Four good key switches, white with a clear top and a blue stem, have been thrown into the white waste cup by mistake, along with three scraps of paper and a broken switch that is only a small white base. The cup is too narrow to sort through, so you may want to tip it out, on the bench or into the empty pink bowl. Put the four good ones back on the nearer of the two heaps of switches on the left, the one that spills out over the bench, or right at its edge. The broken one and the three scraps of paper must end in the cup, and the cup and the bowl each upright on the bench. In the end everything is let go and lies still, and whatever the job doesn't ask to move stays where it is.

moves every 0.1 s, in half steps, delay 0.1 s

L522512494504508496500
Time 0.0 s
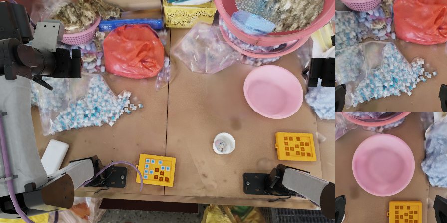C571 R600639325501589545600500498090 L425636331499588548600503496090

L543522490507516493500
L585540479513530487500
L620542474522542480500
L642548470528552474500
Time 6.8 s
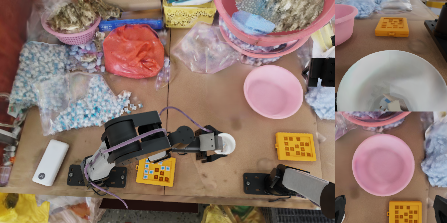C571 R600639325501589545600500498090 L546698287596527504503502400069

L499514506496496504495
L499514506497496506495
L495484506497496506495
L491456507497494506505
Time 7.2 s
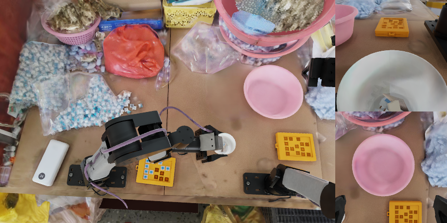C571 R600639325501589545600500498090 L546698287596527504503502400069

L461442515508494519500
L434436524523494530500
L394478531536494549500
L369528541546492564500
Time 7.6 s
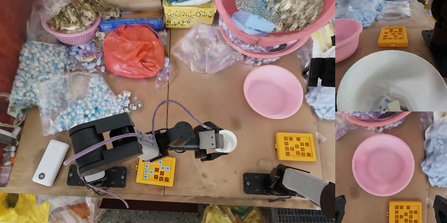C571 R600639325501589545600500498090 L541682289596529506503512401069

L349574541549492578500
L339590540549492584500
L335582538551494584500
L335570538553494584500
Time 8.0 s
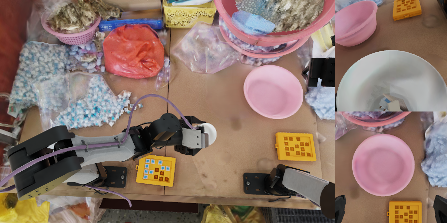C571 R600639325501589545600500498090 L521685295583552522500538408069

L336564536551496580500
L338564534549496580500
L360560528540496569500
L381552520531496560500
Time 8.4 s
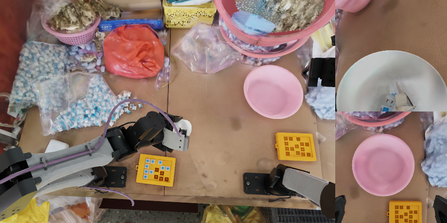C571 R600639325501589545600500498090 L502689300564566539486560421069

L419540513520496542500
L444530507510496527500
L464522505504496518500
L472518502501494512500
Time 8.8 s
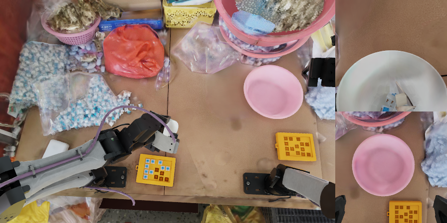C571 R600639325501589545600500498090 L495692301555571544477563426069

L476514502501494508500
L478512502501494508500
L478512502499494506500
L478512502499494506500
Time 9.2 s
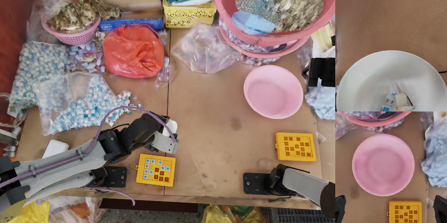C571 R600639325501589545600500498090 L495692302554572544476563427069

L480512500499494506500
L480512500499494506500
L480512500499494506500
L480512500499494506500
L480512500499494506500
L480512500499496506500
L480512500499496506500
L480512500499494506500
L480514500509494517500
L482516498520494528500
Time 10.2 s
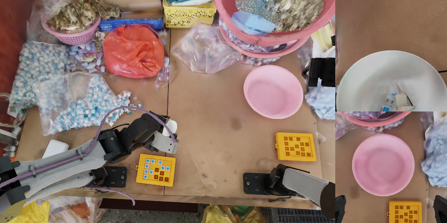C571 R600639325501589545600500498090 L494692302553572545476564427069

L486516495534494543500
L486514499543492553500
L487502511549486552500
L486494519552484548500
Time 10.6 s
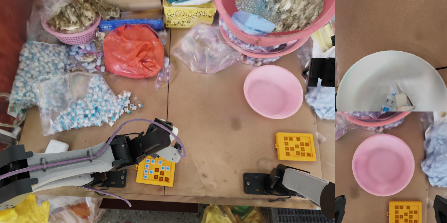C571 R600639325501589545600500498090 L497696297539574554457567440069

L480488528550482542500
L477486532545482538500
L475482542536484527500
L476480548528486520500
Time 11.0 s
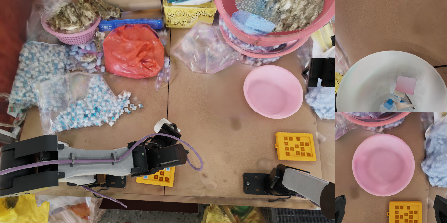C571 R600639325501589545600500498090 L497697299524568569445568452069

L475482558521490514500
L480482566519492512500
L484484570517494513500
L485488565517496513500
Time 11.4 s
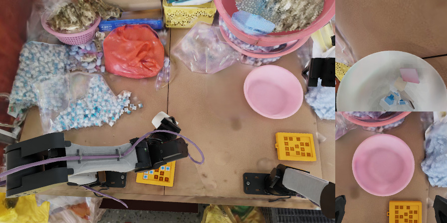C571 R600639325501589545600500498090 L495696307519564574443569455069

L487488563515498513500
L489488563515498513500
L489490563513498511500
L493490561511500511500
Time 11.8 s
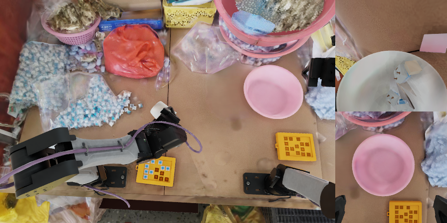C571 R600639325501589545600500498090 L494696316514561578439568458069

L495488563511500509500
L499486562511500509500
L499488562511500509500
L499488560511502509500
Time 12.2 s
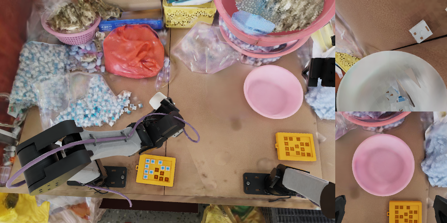C571 R600639325501589545600500498090 L493696325511559580436566461069

L497490560511500507500
L497488560511500507500
L497488562511500507500
L497488562511500507500
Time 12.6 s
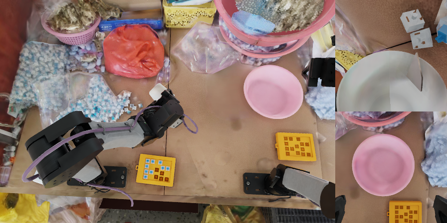C571 R600639325501589545600500498090 L492696334509556583433565464069

L498486548515500515500
L501482534520500520500
L503480516524498524500
L499476510528496528500
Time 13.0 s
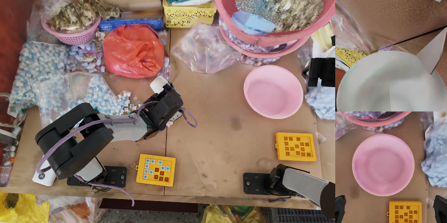C571 R600639325501589545600500498090 L493695339507551586428562469069

L497472506513494511500
L487470509497492494500
L481464510478492472500
L478460506462492457500
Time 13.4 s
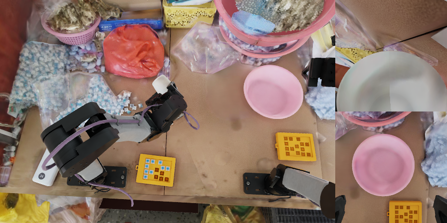C571 R600639325501589545600500498090 L494693340507549587426561471069

L486466497451494446500
L495480484441496443500
L516500456435500441500
L534506433431502442500
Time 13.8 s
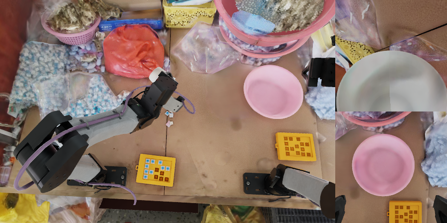C571 R600639325501589545600500498090 L493685342521562576447572456069

L560512409431502440500
L577512395430500438500
L587512390430498438500
L595508388430498436500
